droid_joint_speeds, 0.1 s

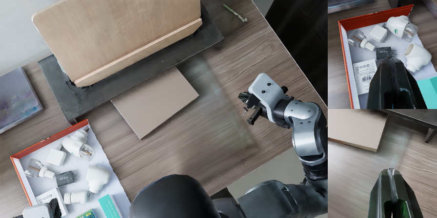R joints 4 -44 -49 -46 24 76 61, 214 -261 158, 68 31 -66, 40 -92 -2, 0. L joints 7 44 65 -54 -80 91 -6, 198 227 149, 74 -23 -63, -29 -96 2, 0. Camera 90 13 975, 22 -11 -97, -46 -89 0

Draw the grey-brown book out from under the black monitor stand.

[-0.15, -0.08, 0.22, 0.09, 0.01, 0.08, -0.17, 1.00, 0.07, 0.14, -0.52, 0.12, -0.40, -0.36, 0.74, 1.00]
